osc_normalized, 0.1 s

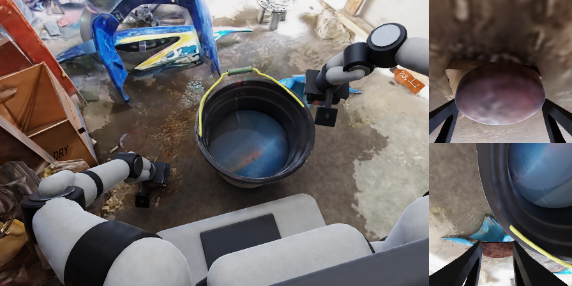R 379 -288 325, 11 -5 -99, 43 90 0, 30. L 412 202 44, 26 -4 -96, 35 94 6, 84. Camera 35 91 971, 42 -12 -90, -28 -96 0

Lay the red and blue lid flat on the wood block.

[0.022, 0.134, -0.100, -0.004, 0.021, -0.001, 0.57, 0.001, 0.002, -0.007, 0.000, 0.000, 0.000, -0.44]
